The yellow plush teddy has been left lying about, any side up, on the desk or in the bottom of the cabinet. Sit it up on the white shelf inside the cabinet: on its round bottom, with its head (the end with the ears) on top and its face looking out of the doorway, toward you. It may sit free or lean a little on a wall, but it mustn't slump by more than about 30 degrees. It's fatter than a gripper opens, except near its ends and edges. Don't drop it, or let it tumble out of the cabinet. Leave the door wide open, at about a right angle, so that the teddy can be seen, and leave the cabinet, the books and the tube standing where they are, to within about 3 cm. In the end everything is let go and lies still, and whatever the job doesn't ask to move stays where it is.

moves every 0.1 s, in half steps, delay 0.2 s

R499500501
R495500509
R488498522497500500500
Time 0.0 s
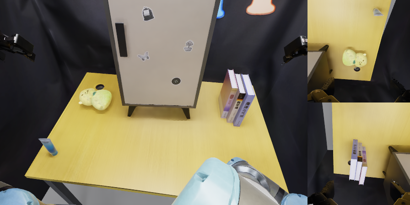C546 R608586372503588548400502502088 L399585376502588548400500504088

R480498536493500499500
R471498546493500499500
R458500560493500496500
R445500572496500496500
R430500585495500493500
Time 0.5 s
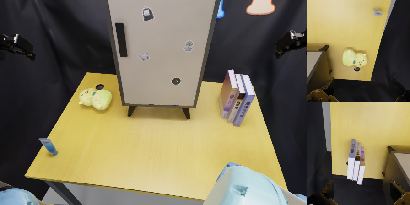C546 R604586378503590544400503501088 L399585376502588548400500504088

R412502593498500493500
R386504599501500493500
R362506602505502494500
R338510598508502494500
R315512588510502495500
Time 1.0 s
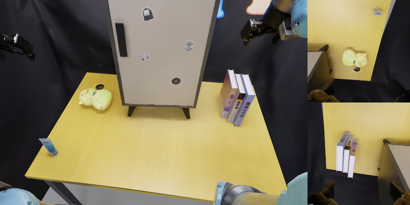C546 R584586398508590543400508501088 L399585376502588548400500504088

R292516575514502497500
R279518557517502499500
R267522537518500501500
R264522514519500504500
R268524492520500505500
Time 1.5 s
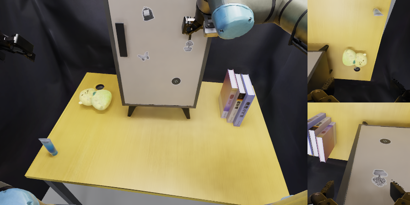C546 R540590415511585552401510504088 L399585376502588548400500504088

R281524475520500508500
R300524463519498509500
R327522454515498511500
R360518455513498509500
R395514460510498507500
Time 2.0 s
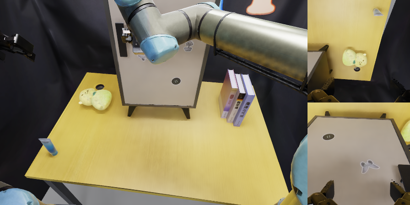C546 R490595412506577564400504504088 L399585376502588548400500504088

R435508476507500504500
R471504490
R493500499
hold
hold
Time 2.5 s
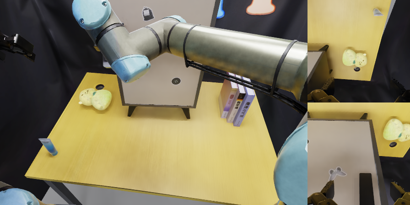C546 R472597405503573568400500504088 L399585376502588548400500504088

hold
R498502511500500500492
R494504524499498501492
R493504534499498501492
R493502534
R497502521
R497502521500500500490
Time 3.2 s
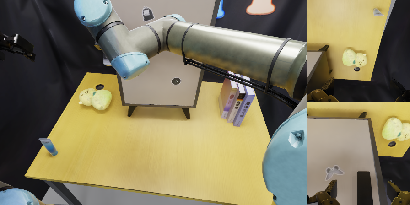C546 R471598409502573568400500503079 L399585376502588548400500504088

R497502524500500500490
R496502534500500500491
R496502534
R496502534500500500489
R497502533500500500489
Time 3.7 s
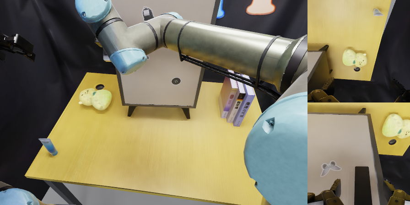C546 R470598415502573568400500503069 L399585376502588548400500504088

R498502531500500500490
R500502527500500500495
R500500524500500500495
R501498517500500500460
R503500511500500500460
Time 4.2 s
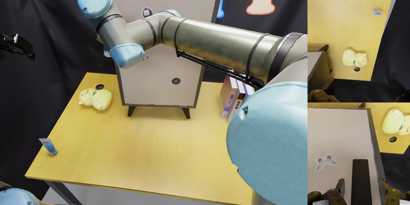C546 R469599422502573568400500503055 L399585376502588548400500504088

R502500504500500500460
R500502503500500500466
R503500497500506497469
R501498499500504494469
R503498497500502497469
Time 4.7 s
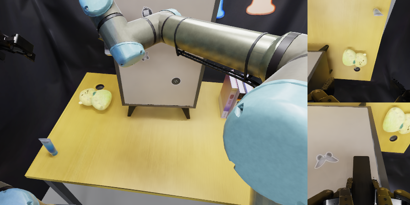C546 R470599423502573568400500504032 L399585376502588548400500504088

R500498500500494506490
R500500494500498511490
R502500489500502503490
R503498479500500492490
R503498473498490487490
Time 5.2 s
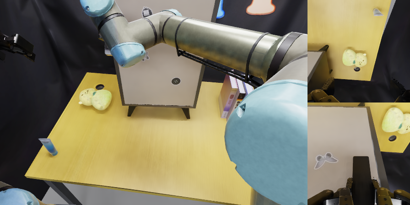C546 R470599422501573568400498504032 L399585376502588548400500504088

R502498472499482499490
R502498472499486510490
R502498474500496511490
R503498479501500501490
R505498480501494490490
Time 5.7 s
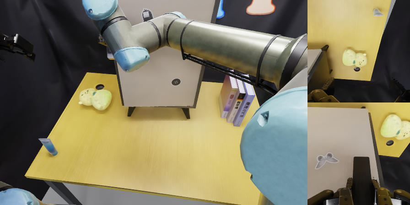C546 R470599417497574567400499497032 L399585376502588548400500504088

R505498480500488492490
R504498481500488497490
R504498484500496508490
R504498487502504504490
R504498487500506497490
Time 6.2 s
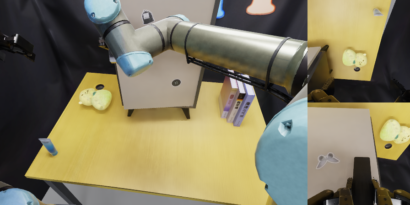C546 R471599413495574568400501492032 L399585376502588548400500504088

R505496488501496487490
R502498491500492492490
R503498494500494503490
R501498493500500511490
R501498493502500510490
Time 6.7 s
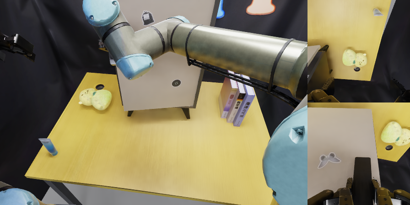C546 R471599410497574568401504491032 L399585376502588548400500504088

R504498493503498497490
R503496494501496487490
R504498493500496489490
R501498496
R500498494502500507490
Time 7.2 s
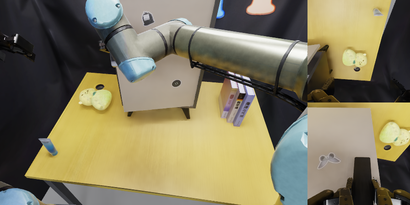C546 R471599409496573568401504489032 L399585376502588548400500504088

R500498494500498511490
R501498493498496511490
R501498493497494503490
R501498493500498492490
R503498494502504489490
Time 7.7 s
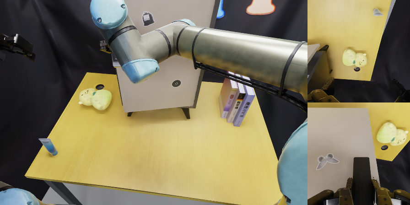C546 R471599408492573568401500487032 L399585376502588548400500504087

R503498494500506497490
R501498496499502510490
R500498497498498511490
hold
hold
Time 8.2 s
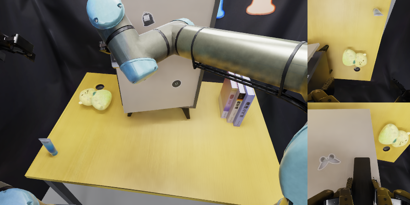C546 R472599406493574567401501489032 L399585376502588548400500504087

hold
hold
R504498487500496500490
R506498476500492500490
R509498467500488500490
R509498470501480501490
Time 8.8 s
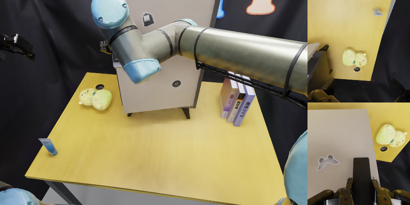C546 R472599405491574567401500487032 L399585376502588548400500504087

R506498479502478504490
R506498479502480504490
R510498477500490503490
R514500470500492500490
R513500471500488500490
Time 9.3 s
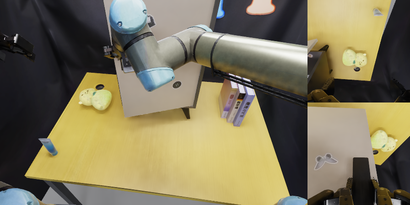C546 R474599399480573565404498473032 L399585376502588548400500504087

R513500471501480499490
R513500471500478500490
R512500470500484500490
R510500471501492501490
R512500473503492500490
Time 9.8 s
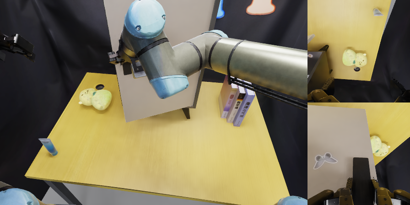C546 R476599392472573562408498461032 L399585376502588548400500504087

R512500470501482501490
R513500468499476504490
R514500470497484506490
R514500470499490504490
R514500470503492497490
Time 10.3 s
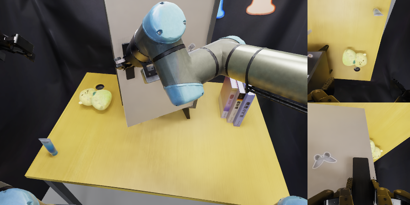C546 R479599386464572559413497451032 L399585376502588548400500504087

R514500470507482495490
R513500471508476497490
R514500473502476504490
R516500474498488509490
R519502474496492507490
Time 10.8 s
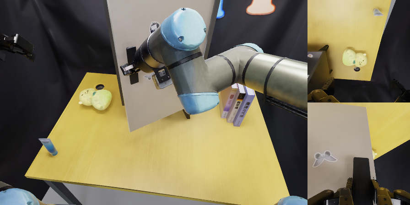C546 R483599379458571557419499441031 L399585376502588548400500504087

R522502474503488500490
R522502474504482496490
R522502474505484494490
R520502475499490501490
R519502477495490506490
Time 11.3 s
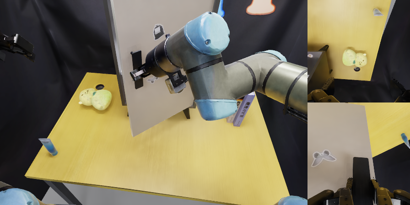C546 R487599373451570552426498432031 L399585376502588548400500504087

R519502477493484510490
R522502477497482506490
R525502476504484498490
R526504478507490490490
R526504478505490491490
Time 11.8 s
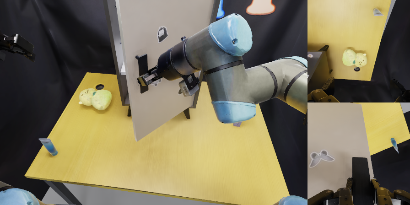C546 R492598368443569545435495425032 L399585376502588548400500504087

R523502478500486500490
R523502478496480507490
R522502479497480506490
R525504479500484503490
R526504481501488499490
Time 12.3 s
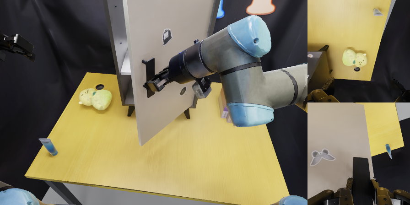C546 R497599363439568539444497417031 L399585376502588548400500504087

R526504481500488500490
R526504481497482503490
R526504481497480506490
R529504480501484501490
R528502482507490495490
